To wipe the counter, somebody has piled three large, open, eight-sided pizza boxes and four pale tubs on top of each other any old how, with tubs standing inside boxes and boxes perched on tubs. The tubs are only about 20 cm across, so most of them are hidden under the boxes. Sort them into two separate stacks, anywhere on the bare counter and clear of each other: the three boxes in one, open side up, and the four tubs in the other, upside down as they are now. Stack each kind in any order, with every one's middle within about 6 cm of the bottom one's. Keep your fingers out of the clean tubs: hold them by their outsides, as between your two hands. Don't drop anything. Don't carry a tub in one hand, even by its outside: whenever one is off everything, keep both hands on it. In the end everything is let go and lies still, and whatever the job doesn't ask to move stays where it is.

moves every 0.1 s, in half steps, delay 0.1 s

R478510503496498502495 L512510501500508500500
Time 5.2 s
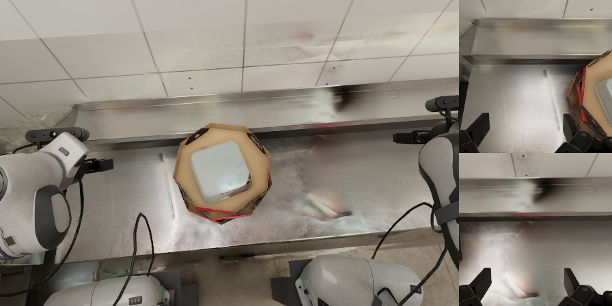C566 R624678341497588548600500506088e577621199 L402682323497589546600499507088e429632175

R454520505492494503495 L524520504498516500500
R430532508486492505491 L539530508498524500500
R416538509484492507495 L549534511500530498500
R410540510483492509491 L553536513500532498500
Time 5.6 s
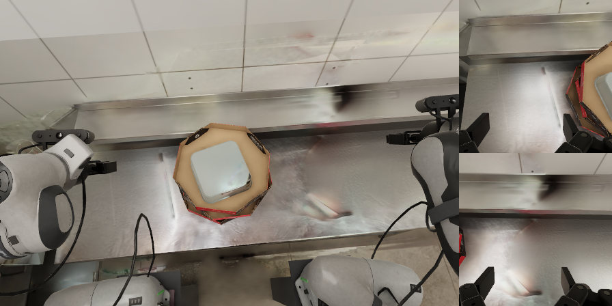C566 R618680341495589545600501510081e578621199 L404685323499589545600501501088e428632175

R412540510483492509495 L555536513500534496500
R412540510483494509491 L555536513500534496500
R412538510481494509495 L555534515500534496500
R412538510481494509490 L555534515500534496500
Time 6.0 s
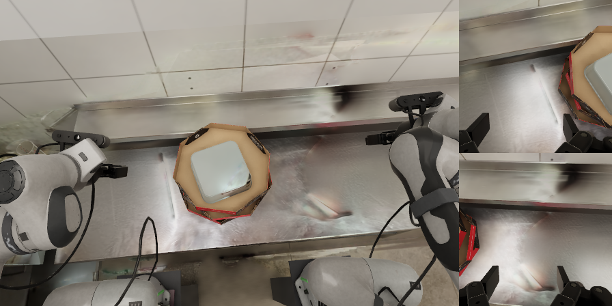C566 R605686343490592537599505515071e580619202 L411691324505590543599501486088e422631176

R413538512481494509495 L557536514500534496500
R413538512481494509490 L557536514500534496500
R413538512481494509494 L557536512500534496500
R413538512481494509491 L555536513500534496500
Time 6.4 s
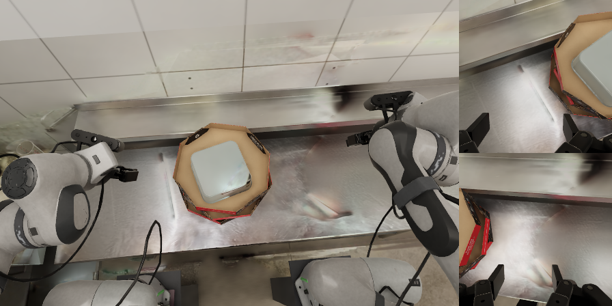C566 R592692344485595529598510519060e582616207 L418696326512590541595501470088e416628179

R415536511480494507495 L555534513500534496500
R415536511480494507491 L555534513500532498500
R415534513478496507494 L555536513500532498500
R413532516478496507491 L555536513500532498500
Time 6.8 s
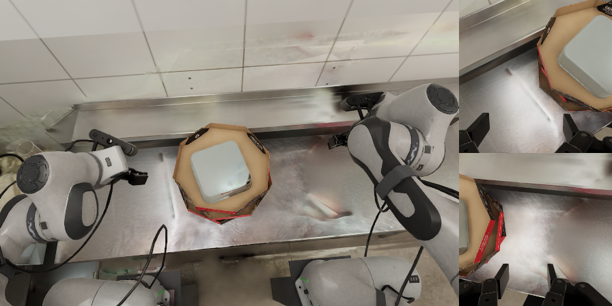C566 R579699345481596520596514523049e583613214 L425702327518591538590501456088e410625183

R413532518478496507495 L555536513500534496500
R413532518478496507491 L555536513500534496500
R413534518478496507495 L555536513498534496500
R413534518478496505491 L555536513498532498500
